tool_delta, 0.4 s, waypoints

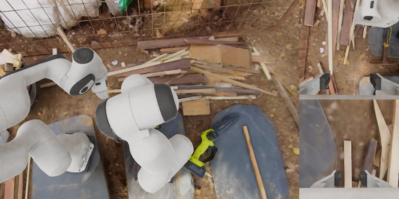R 5 1034 214, 10 99 10, -15 -8 99, 35. L -230 820 281, -1 100 0, 23 0 -97, 77. Camera 1098, 0 97 23, 100 0 0

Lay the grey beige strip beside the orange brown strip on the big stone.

R499496499501500500499 L500500500500500500501
